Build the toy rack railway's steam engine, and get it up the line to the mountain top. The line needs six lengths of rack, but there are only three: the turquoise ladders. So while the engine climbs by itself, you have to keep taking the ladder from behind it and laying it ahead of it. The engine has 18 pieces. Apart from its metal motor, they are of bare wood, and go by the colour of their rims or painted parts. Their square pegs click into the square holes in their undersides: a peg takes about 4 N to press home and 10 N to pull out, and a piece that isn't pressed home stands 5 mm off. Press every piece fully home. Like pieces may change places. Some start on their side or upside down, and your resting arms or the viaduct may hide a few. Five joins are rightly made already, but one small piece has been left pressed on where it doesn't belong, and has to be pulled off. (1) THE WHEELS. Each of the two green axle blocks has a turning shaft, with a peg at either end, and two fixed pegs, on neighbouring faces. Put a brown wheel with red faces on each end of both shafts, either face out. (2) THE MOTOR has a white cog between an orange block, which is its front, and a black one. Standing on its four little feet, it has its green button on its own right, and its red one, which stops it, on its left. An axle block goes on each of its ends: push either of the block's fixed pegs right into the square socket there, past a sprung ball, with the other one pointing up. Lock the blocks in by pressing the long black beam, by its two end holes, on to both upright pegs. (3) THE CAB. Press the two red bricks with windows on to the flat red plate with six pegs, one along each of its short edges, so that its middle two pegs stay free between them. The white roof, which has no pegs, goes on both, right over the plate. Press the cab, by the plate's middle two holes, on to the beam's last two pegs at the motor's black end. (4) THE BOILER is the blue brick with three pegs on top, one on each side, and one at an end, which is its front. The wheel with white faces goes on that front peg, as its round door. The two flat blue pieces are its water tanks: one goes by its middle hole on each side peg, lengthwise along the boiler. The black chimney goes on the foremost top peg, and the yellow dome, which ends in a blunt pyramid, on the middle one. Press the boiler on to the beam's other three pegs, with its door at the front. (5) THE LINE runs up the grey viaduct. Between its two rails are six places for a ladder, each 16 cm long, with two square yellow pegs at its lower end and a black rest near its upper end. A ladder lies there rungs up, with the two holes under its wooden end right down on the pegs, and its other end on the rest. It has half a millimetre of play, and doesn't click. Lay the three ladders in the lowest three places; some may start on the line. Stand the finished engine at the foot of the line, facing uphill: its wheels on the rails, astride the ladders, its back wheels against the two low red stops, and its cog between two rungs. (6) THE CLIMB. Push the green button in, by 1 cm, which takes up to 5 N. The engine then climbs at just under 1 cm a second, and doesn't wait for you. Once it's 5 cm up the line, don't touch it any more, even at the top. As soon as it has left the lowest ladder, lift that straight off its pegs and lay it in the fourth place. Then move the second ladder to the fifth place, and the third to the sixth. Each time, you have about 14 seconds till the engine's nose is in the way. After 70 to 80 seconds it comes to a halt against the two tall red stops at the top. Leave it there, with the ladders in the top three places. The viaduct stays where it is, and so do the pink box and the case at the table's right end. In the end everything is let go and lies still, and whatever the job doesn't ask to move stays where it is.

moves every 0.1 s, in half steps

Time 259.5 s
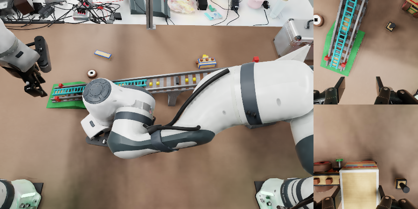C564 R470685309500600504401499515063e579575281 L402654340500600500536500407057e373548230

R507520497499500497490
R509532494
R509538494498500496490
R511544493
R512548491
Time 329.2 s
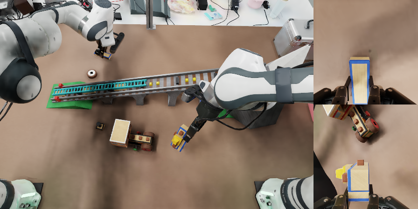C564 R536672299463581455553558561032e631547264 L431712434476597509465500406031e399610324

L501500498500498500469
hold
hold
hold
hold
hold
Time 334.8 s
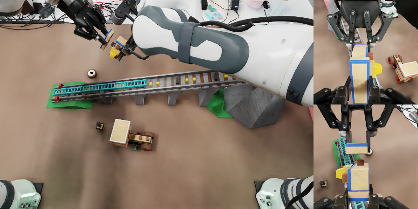C564 R477635372448584517537504593032e587564272 L462629379566570471463496407031e374556290

L521514496
L520514498
L517512499
L514510499
L512508500
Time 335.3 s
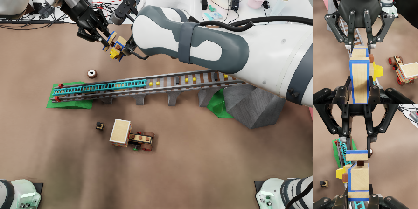C564 R477636372449584517537504593032e587564272 L464631378566570471463496407031e374556290

L509506501
L508506502
L508506502
L508506502
L506504501
L504500500
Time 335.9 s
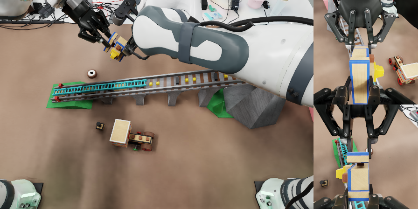C564 R477636372449584517537504593032e587564272 L464632378566569471463496407031e374557290

L503498502
R498496499 L503496502
R498496499 L503496502
R498496499 L503496502
L502496501
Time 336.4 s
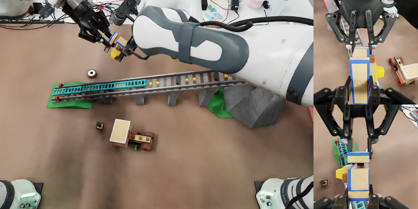C564 R477636372449584517537504593032e587564272 L465632378566569471464495407031e374557291

hold
R498496499
R498496499
R498496499
R498496499 L489500503501502498490
L481498505
L477496507
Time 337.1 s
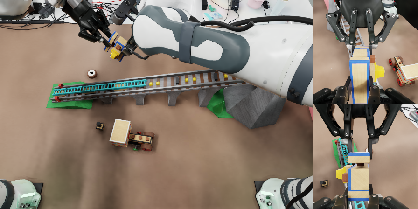C564 R477635372449584517537504593032e588564272 L464631379566569471464495407031e374557291

L476492509
R501504503 L479492504
R504508505 L483494501
R504508505 L487496499
R504508505 L488496497
R504508505 L489498495
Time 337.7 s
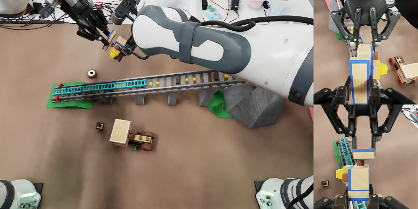C564 R476635371448584517537504593032e588563272 L463631380566569471464495407031e374557291

R503506507 L491500495
R501504506 L496502495
R501502506 L501504494
R500502504 L505508491
R500502504 L509510489
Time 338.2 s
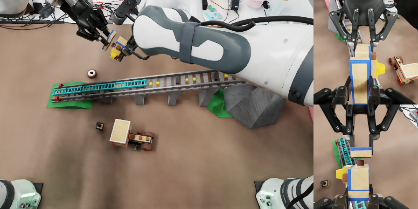C564 R477635371448584517537504593032e588563272 L463631379566569471464495407031e374557291

L512510488
L514512490
L512512491
L510510492
L508510495
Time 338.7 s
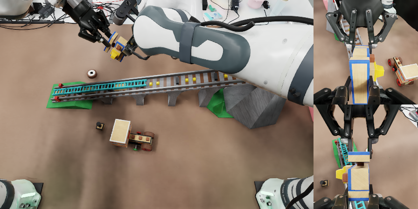C564 R477636372449584517537504593032e588564272 L465632378566569469463494407031e374557291

L505508496
L505508496
L505508496
L505508496
L504506498
R496496500 L502506497
R496494500 L500502496
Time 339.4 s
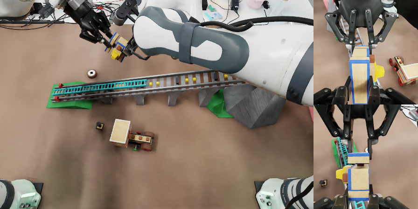C564 R478636372449584517537504593032e588564272 L465633379566569470463496407031e374557291

R495492497 L501500494
R495492497 L500498496
R495494497 L500496496
R497494498 L500496496
R498498496 L500496496
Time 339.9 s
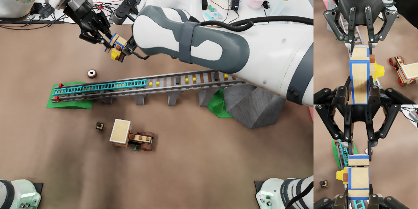C564 R477636372448584517537504593032e588564272 L465633378566569471463496407031e374557291

L502496497
L504498498
L504498498
R497494501501500503490 L510502495
R492488502 L516504489
R486482503504500505490 L521508485498502499490
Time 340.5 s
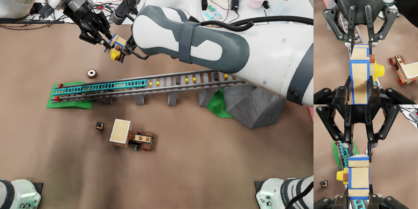C564 R477635372448584517537504593032e587564272 L465633378566569471463496407031e374557291

R481476505505500508490 L528510482
R478474505505500508490 L529512480497504498490
R477470507505500508490 L533512478497504498490
R475470506505500508490 L533512478497504498490
R475470506505500508490 L533512478496504500490
R475470506505500508490 L531512477496504500490
R475470506505500508490 L531512477496504500490
R483478504503500507490 L525508482
R489488503502500504490 L519506488498502499490
R496494500501500503490 L511502493
R501502498500500500490 L504498498
L504498498
L504498498
L504498498
L504498498
L504498498
L504498498
L504498498
L504498498
L504498498
L504498498
L504498498
L504498498
L504498498
L493494503500500500490
L484490507
L475486510498500496490
L466484514496498491490
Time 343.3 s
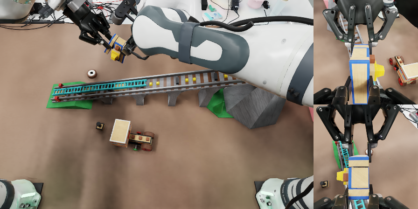C564 R476635372448584517537504593032e587564272 L464633378567568471463496407031e374557291

L466488517489498479490
R506502501 L466498517486496470490
R508502502 L466510517486498473490
R510502504 L469522516487498475490
R510502504 L474520515491498485490
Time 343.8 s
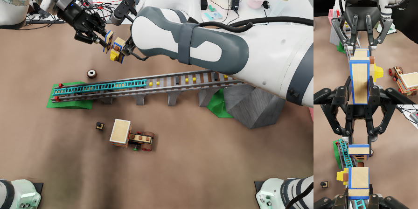C564 R476635371448584517536504593032e587564272 L462632378578554467464496407031e370558293

R510502504 L481514512495500492490
R508502502 L484508511
R507502500 L484504511
R504502498 L481504512
R502502497 L480504513
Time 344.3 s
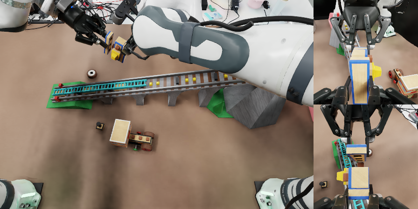C564 R477635372448584517537504593032e588564272 L462633379579551467464495407031e370559294

R502502497 L481504512
R502500497 L485504509
R502500497 L491504506
R502500497 L495506504
R500500496 L499506502
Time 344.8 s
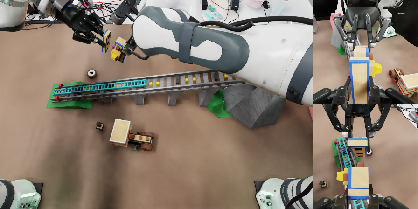C564 R477636372448584517537504593032e588564272 L460632380580551467465495407031e369559295

L497506501
L498506499
hold
hold
hold
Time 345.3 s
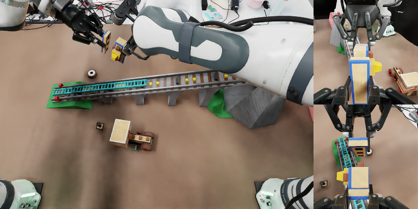C564 R477636372448584517537504593032e588564272 L460633380579551466464495407031e369559295

hold
hold
hold
hold
hold
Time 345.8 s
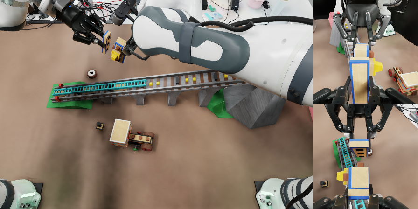C564 R477636372448584517537504593032e588564272 L460633380579552466463495407031e369559295

L506502499
L513504494501500498490
L517506492
L520508491502500497490
L521510492
L520512494
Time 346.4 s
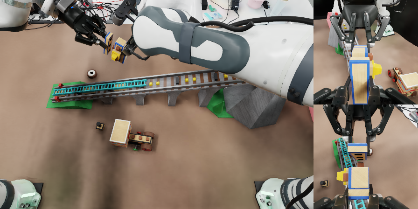C564 R477636372448584517537504593032e588564272 L462634378578552465462495408031e370560295

L519512495
L518510494
L517508496
L514508497502496497490
L513506498502496497490
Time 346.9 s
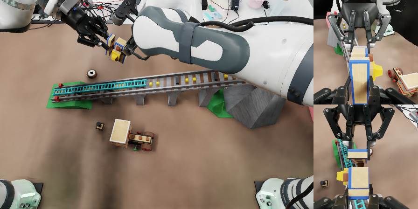C564 R477636372448584517537504593032e588564272 L464635378578552465462495408031e370560296

L510504499500494496490
L510504499500494496490
L508504498500494496490
L508502498500496496490
L508500498500496496490
L507498497
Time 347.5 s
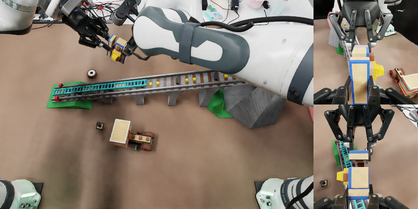C564 R477636372449584517537504593032e588564272 L464636378579551466463496407031e370560296

L505496496
R496496500 L503494495
R496496500 L501494494
R496496500 L503496495
R496498500 L503496495
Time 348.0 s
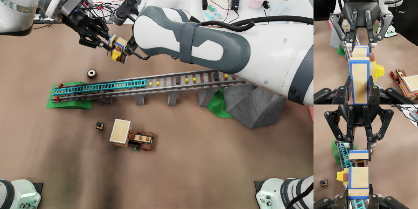C564 R477636372449584517537504593032e588563272 L465635378580550467464496407031e370560295

R496498500 L503498495
R496498500 L502498497
R497498501
L493500503
R500502504 L493500503
